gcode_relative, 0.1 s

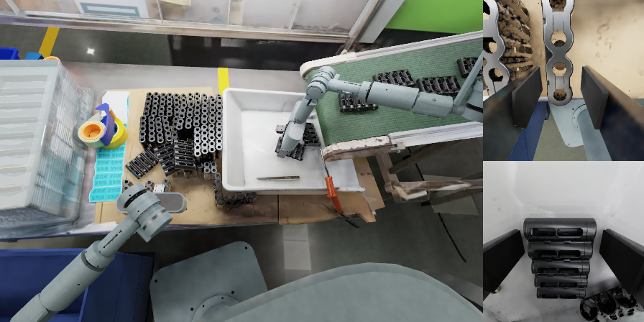R 537 -417 24, -1 -1 -100, 80 -60 0, 87. L 422 64 49, 14 -5 -99, -29 -96 1, 44. Base. Head -21 67. Camera 215 -20 792, 35 -25 -90, -33 -94 13

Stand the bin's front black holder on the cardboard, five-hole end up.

T1 G91 G1 X0.0 Y0.0 Z0.0 A0.0 B0.0 C0.0 S51.0
T2 G91 G1 X-0.4 Y-0.2 Z-0.3 A0.0 B0.0 C0.0 S44.2
